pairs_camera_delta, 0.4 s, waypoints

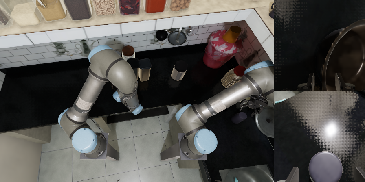R 863 179 1201, -32 83 45, -87 -45 22, 88. L -90 -11 1338, -22 13 97, -51 -86 0, 36. Camera 1276, 0 -46 -89

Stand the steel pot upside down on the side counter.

R: position x=+4 y=-25 z=-36 rotation rx=+0.1 ry=+0.2 rz=-0.1 | L: position x=-4 y=+2 z=+15 grip=-36
